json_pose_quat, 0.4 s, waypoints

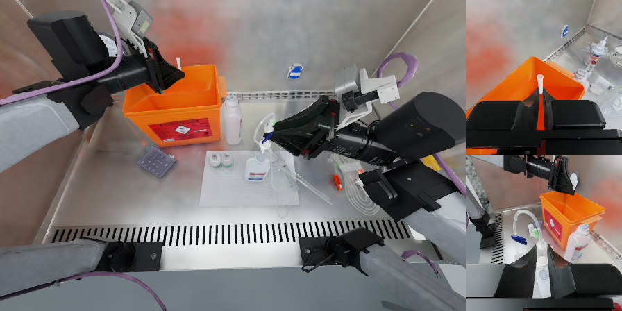R 238 -89 286, 34 94 3, 94 -34 -2, 17. L 438 127 275, 67 -72 -18, -73 -69 1, 5. Camera 52 -4 559, 44 -2 -90, -3 -100 0
{"right": {"position": [0.238, -0.089, 0.286], "rotation": [0.419, -0.575, -0.392, -0.584], "gripper": 0.017}, "left": {"position": [0.438, 0.127, 0.275], "rotation": [0.256, 0.706, -0.302, 0.586], "gripper": 0.005}}

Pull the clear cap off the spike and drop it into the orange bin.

{"right": {"position": [0.239, -0.089, 0.286], "rotation": [0.419, -0.576, -0.390, -0.583], "gripper": 0.000}, "left": {"gripper": 0.026}}
